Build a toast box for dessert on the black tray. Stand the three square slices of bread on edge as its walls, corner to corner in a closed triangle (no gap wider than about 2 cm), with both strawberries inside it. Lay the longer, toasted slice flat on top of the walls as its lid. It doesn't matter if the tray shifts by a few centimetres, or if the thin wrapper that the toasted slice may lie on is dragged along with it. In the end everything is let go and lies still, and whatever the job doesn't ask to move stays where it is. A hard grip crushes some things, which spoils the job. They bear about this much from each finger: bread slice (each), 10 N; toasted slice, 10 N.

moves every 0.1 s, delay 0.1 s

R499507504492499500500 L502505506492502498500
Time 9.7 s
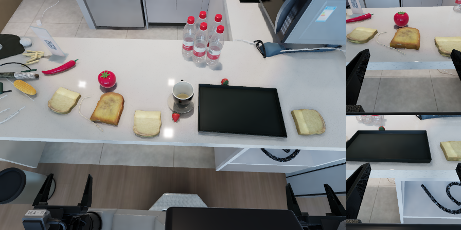C563 R593631261502507600600502498101 L428628267500503600600503500101

R499513507483499500500 L504510512485504497500
R498512510479498500500 L507508518480505497500
R498506512479498500500 L510506522478506497500
R496499518478497500500 L512503527478506498495
R495494523478497499500 L516502530479507499495
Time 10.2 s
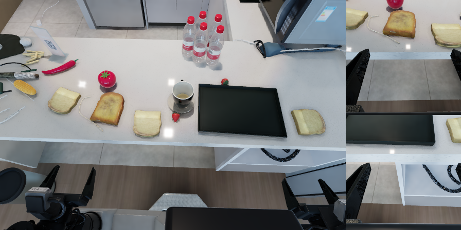C563 R592635265500534594600503499101 L430629274505526596600498495100

R495490528481497499495 L517502532481505500494
R495488531484498499495 L520502533484506501494
R496489533487499499494 L523504532486506501494
R493490534489498499494 L521504531488505501494
R493493534490498499494 L523505530489505502494
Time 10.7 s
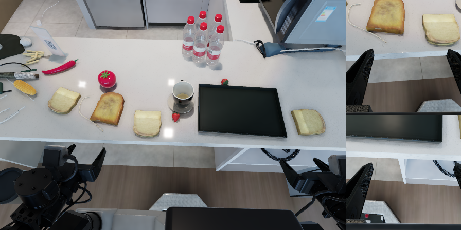C563 R590629280497558581600502502094 L438628288511548587599496489090

R492493535492498499494 L523506530491504502494
R492495535493498499494 L525508528492504502494
R492496535494498499495 L525509527492504502494
R492498535494498499494 L526509527493504502494
R491499535494499499495 L526510526494503502494
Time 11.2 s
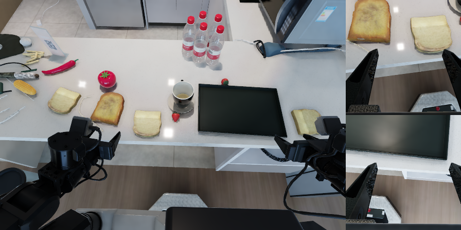C563 R587626297496567574600502504084 L449628302515558580599497484079

R491501535495499499495 L527512525494503502494
R490501535496498500500 L528513524494503501500
R490503534496498500495 L529514523495503501495
R490504535497498499500 L529515522496503502500
R489506534497498499495 L529516520496503502495
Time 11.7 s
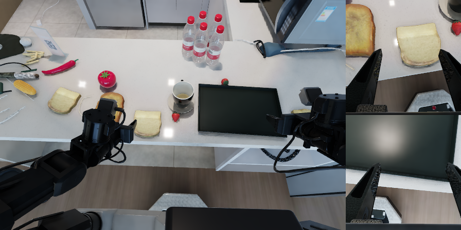C563 R584626314495572569600501505076 L461632313516563576598498481070

R489507534497499499500 L530517519496503502500
R489508534497499499500 L530518519496503502495
R488508534497498500500 L531518518496503501500
R488510533498498500495 L530520516497503501500
R488511533498499500495 L530521515497503502500
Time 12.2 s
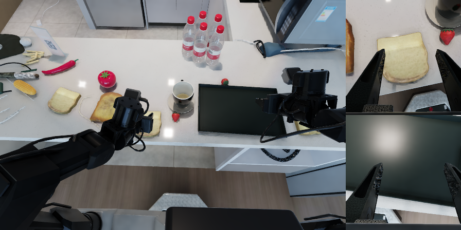C563 R579629331495575566600501507071 L475637322518566573598498478063

R488512533498499500495 L531522513497503502500
R487513532 L531521513497503501500
R487515531499498499500 L531523511497503501500
R486516531 L530523511498502502500
R487516531 L531525509498503502500
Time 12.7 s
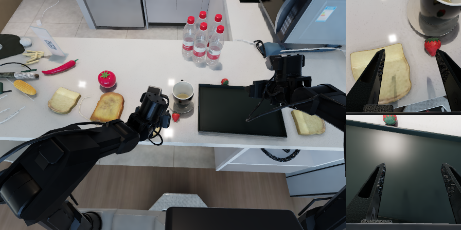C563 R573636348494575565600501509065 L489646329519568571597500475063

R486517530 L532525508498503501500
R486518529499498500500 L531526507498502501500
R486519528 L530526506499502501500
R486521528 L520519502
R485522527500498499500 L509511499
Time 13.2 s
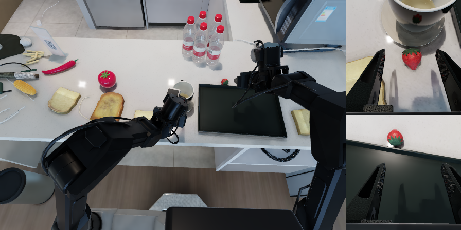C563 R568644363493576565599500510065 L502655333520569570596500472063

R485521524 L502504499
R488519519
R490515515501499500500
R494508509
R495506507
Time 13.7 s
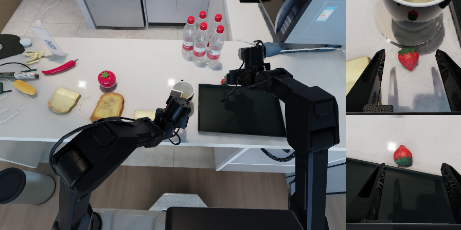C563 R563652371493575565599500511065 L502656333520569569596501472063

R494506508
R494508507
R495509505
R496507504
R496506505
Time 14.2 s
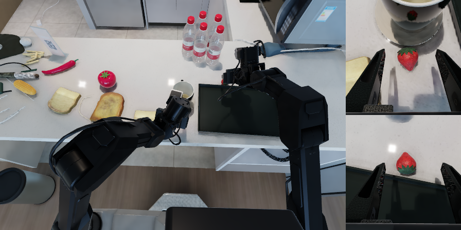C563 R562654375492575566599500512065 L503656333520569569596501472063

R496506505500499500500
R496507504
R497504502
R498502500
R498501499
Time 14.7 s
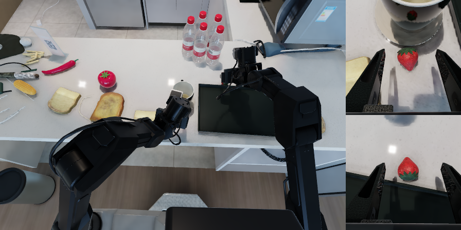C563 R561656377492574566599500512065 L503656333520569569596501472063

R498501499
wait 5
R499510499500500500495 L500509501500500500495
R499518498500500500495 L500517501499500500495
R498521497500500500494 L498523500
R498514498500500500495 L498519500
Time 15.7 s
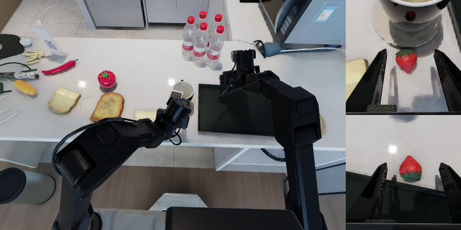C563 R560660376492574566599500512060 L503658333521568570596500471058

R499510501500500500494 L498515501499500501495
R500508503500500500494 L499512502500500501495
R501509503500500500495 L499512502500500501494
R500508503 L499511502
R501507503 L498511502
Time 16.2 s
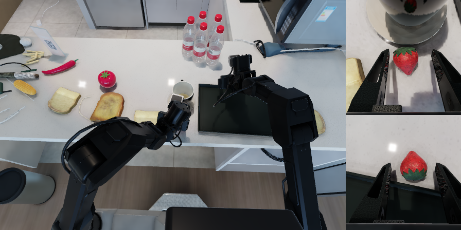C563 R559665376492575566599500513051 L504664333521569570596500471051

R501505503 L498508501
R501505502501500500495 L497508501499500501495
R501506501501500500495 L498508501499500501495
R502504501500500500494 L498507501499500501494
R502502501500500500494 L497505501500500501494
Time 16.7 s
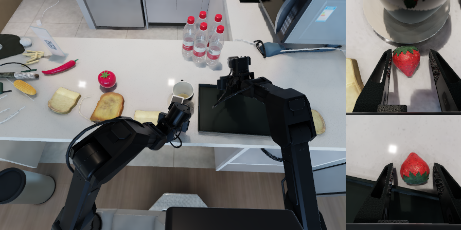C563 R559668377492574566599500513045 L504667334521569569596500471045

R501500501500500500494 L497502501500500500494
R501500501500500500494 L497502501500500500494
R501500501500500500494 L497501501499500501494
R502500500500500500494 L498501501499500501494
R501500500500500500494 L498501501500500500494
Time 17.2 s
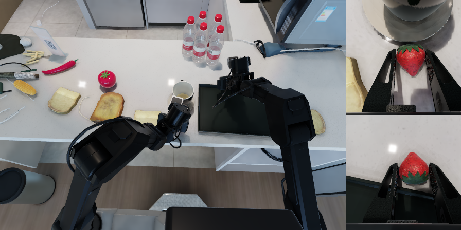C563 R559668377492574566599500513034 L504668334521570569596500471034

R500499500500500500494 L499500501500500500494
R500499500500500500495 L499500500500500500495
R500500500500500500495 L500501500500500500495
R500500500500500500507 L500501500500500500507
hold
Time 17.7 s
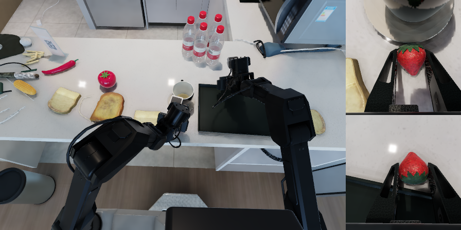C563 R559668377492574566599500513032 L504668334521569569596500471033

hold
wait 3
R500481497
R499462494
R497465485
R494474478503499501500
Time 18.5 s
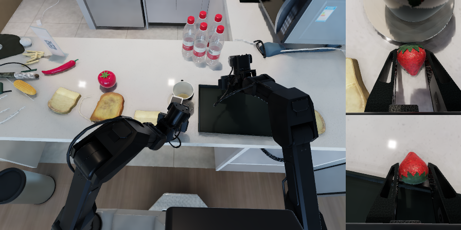C563 R559663375492576565599500513033 L504668334521569569596500471033

R492491468
R492500466
R493500467
R493496468
R493494468
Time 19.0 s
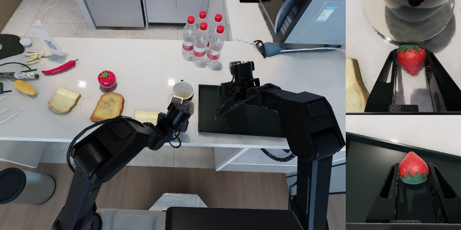C563 R556659360491575565599500514033 L504668334521569569596500471033

R493496468
R493499469501499500500
R494502472
R496502481
R497507491
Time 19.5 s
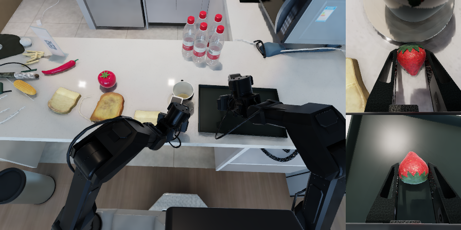C563 R553659346490575565599500515033 L504668334521569569596500471033

R499511497
R499513498
R499513498
R499511499
R499506499
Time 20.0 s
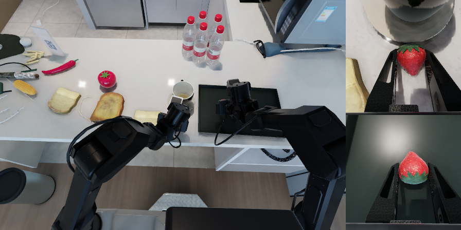C563 R553663345490574566599500515033 L504668334521569569596500471033

R499506500
R499507500
R500508500
R500507500
R499505500
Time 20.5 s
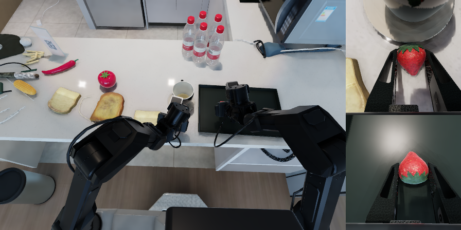C563 R552666345490575566599500515033 L504668334521569569596500471033

R500503500
R500502500
R499501501500499500518
R499501501500499500518
R500501500500500500511
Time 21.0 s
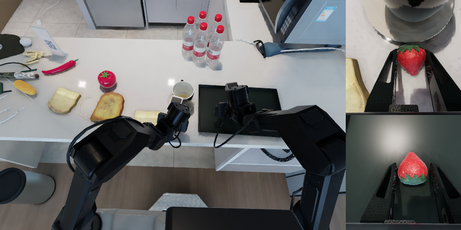C563 R552667344490575566599500515048 L504668334521569569596500471033

hold
hold
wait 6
R500493499 L501485497500503500500
R501486497 L501470493500506500500
R501484496 L501464494501505499500
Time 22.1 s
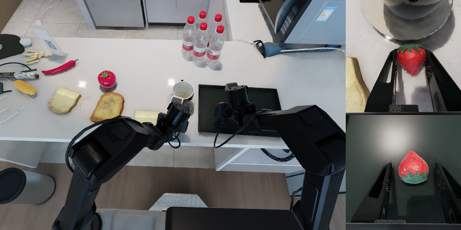C563 R553667344490575565599499515050 L504667332522571567595501468033

R500477497 L509470489502504498500
R500475495 L515483481502505499500
R506469494500501501500 L526492483501506500500
R513465494499501501500 L532496489500506500500
R511474497 L524497497500504499500
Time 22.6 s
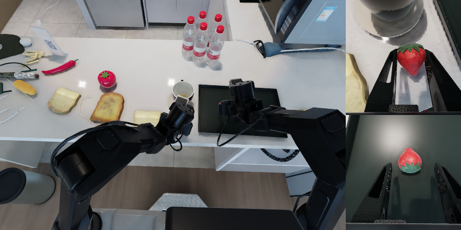C563 R554657341490576564599500515050 L509657327528570566592500460033

R520485501500502500500 L524500499500504500500
R528495500 L529500501500505501500
R537499500498503499500 L536500503500506500500
R538499499497503499500 L537501504500506500500
R536499499497502500507 L536503506500506501500
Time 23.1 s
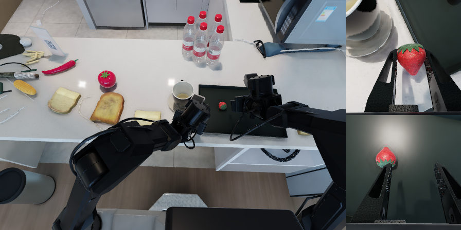C563 R565651341491577563599500513050 L523656328534569564589500454033

R536499499498502500507 L536503507499507501500
R537499499498503500507 L534504510499507500500
R537500498498503500500 L533504513500506500500
R537500498498502499505 L532508514500505501500
R537500498497502499500 L532511514500506501500
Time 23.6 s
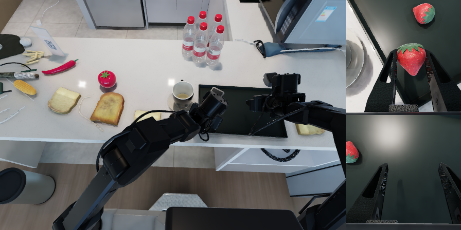C563 R584652341493579560599500511061 L540654334540569560583500444033

R536499499497503500505 L524524509499506501500
R536498501498503500500 L515535505499506501500
R536499500498502500505 L505533501499503501500
R536500500498502500500 L501523499
R537502500498503500500 L500512498
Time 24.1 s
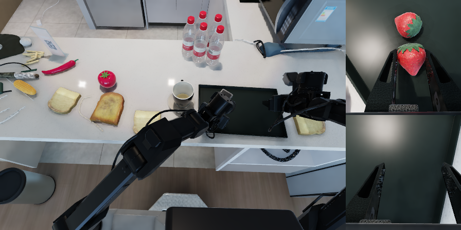C563 R601651340495582558600500509068 L547666336544570557578500438033

R536501500498503500500 L501505499
R536501499497502500500 L501502500
R536501500497502500500
R536501500498503500500 L500501499500500500518
R536501500498503500500 L500500499500500500518
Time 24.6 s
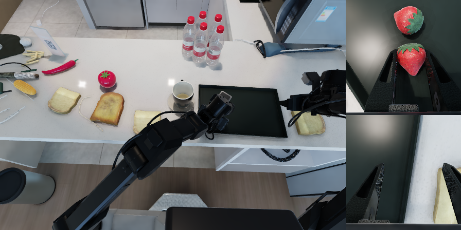C563 R617652340497584555600500506068 L547667336545569557578500438039

R536501499497502500500 L501500499500500500511
R536501500497502500500
R523500500
R519500500
R519501499499501500500
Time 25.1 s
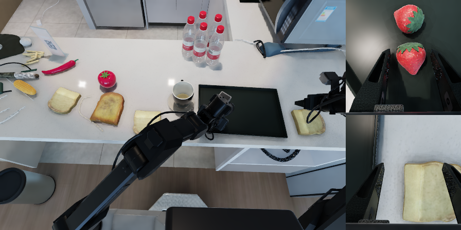C563 R630652340498585552600500504068 L547667336545569557578500438050

R521502499
R515502499
R509504499
R507506499499500500500
R507508499
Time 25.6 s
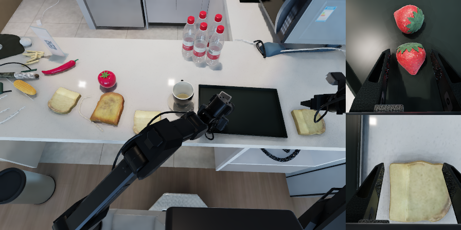C563 R637654339499586551600500503068 L547667336545569557578500438050

R506507500499501500500
R506506500
R506505500
R506506500499501500500
R504504500
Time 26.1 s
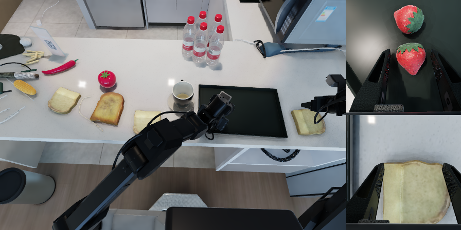C563 R639657339499586550600500502068 L547667336545569557578500438050

R502502500
R501499499
R501499499
R501499498
hold
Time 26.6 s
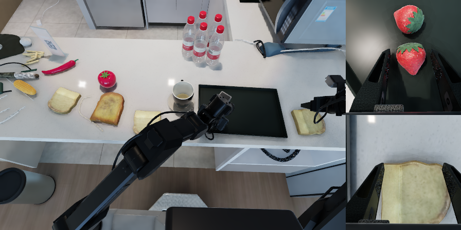C563 R640658339499587550600500502068 L547667336545569557578500438050

hold
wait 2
R499505506 L498491498
R498510512 L496482496
R498516514 L495474495
R497520514 L496470495
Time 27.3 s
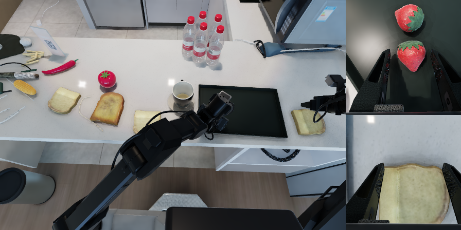C563 R640660342499587550600500501068 L546663335544570556578501438050

R498518509 L490466495
R498515504 L484463494
R498512501 L483464495500500500500
R498511496 L478467496500499500500
R498510492 L471473497500498501500
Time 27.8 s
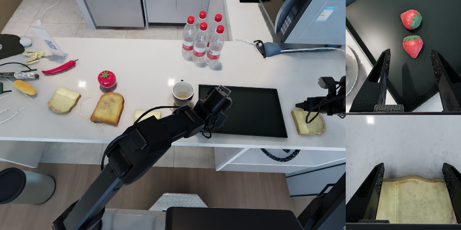C563 R640666344499587550600500501068 L541651332544570556578501438050

R499506485 L466477497500498502500
R499502481 L466476497500498501500
R501499472 L466477497499498501500
R501500466 L465479498499498501500
R501499462 L464482500500498501500
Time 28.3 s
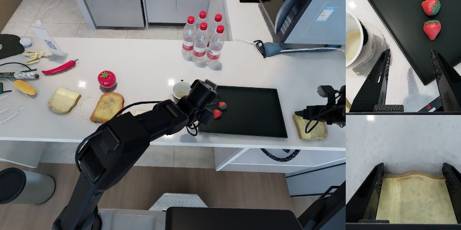C563 R639669335499587550600500502068 L526643331540573556580502440050

R500499461 L463485501500497501500
R500499475 L476489501
R500500482 L476491502500499500505
R500500484 L471494503499499501505
R500500485 L462495507499497501500
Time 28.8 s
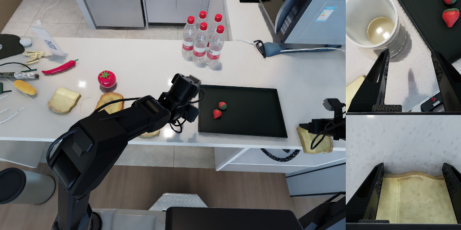C563 R639669320499587549600500502068 L511640332536575555582503442054

R500500491 L462493508
R499488501 L462496508500497501500
R499477506 L463497509500497501500
R500470505503502506500 L464499509499497500505
R499470501504504514500 L463501510499497500505
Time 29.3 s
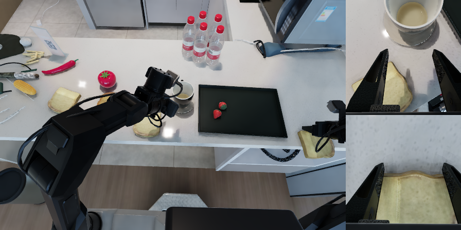C563 R638663319495587550600505501068 L494639336533577555583504445057

R498477489503506517500 L463502511499497501505
R498483482503507517500 L463503511499497501500
R495488476502506517500 L464504511
R494492474502506517500 L464504510499497501500
R497496484501504510500 L464503511499496500500
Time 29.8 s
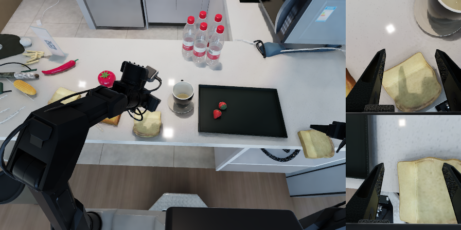C563 R636655313476580556594532494068 L479642341531578555585504447062

R500499493500502503500 L464504510
L463505510499497501505
L463505509499497501505
L464505509499497500505
L463506509499497500500
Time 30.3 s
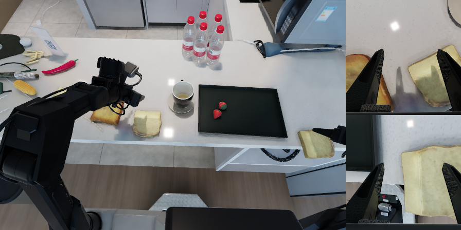C563 R636654309473578557592538492068 L461643347528579555587504450067

L463507508498497501500
L463506508498497500500
L463505509499497500500
L462506509499497500500
L463506508499497500500
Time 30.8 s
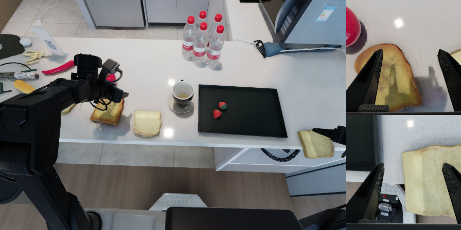C563 R636654309473578557592538492068 L446645351526580555588504453068

L463506507498497500500
L463506507498497500500
L463506507499497500500
L463506507499497500500
L463506506499497499500
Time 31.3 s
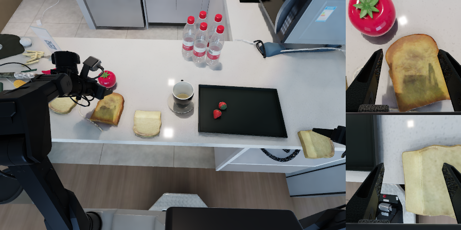C563 R636654309473578557592538492068 L428647355524580554590503456068

L463506507499497499500
L463507506499497500500
L463507506
L463506506499497499500
L462507507499496499500
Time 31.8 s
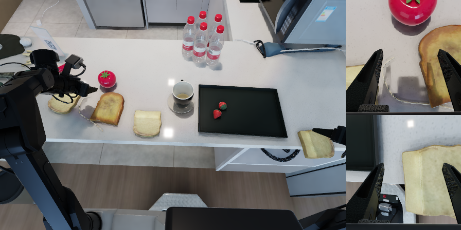C563 R636654309473578557592538492068 L411649359523580555591502459068

L463507507499497499500
L463509506
L463509506500497499500
L476508503
L480508502
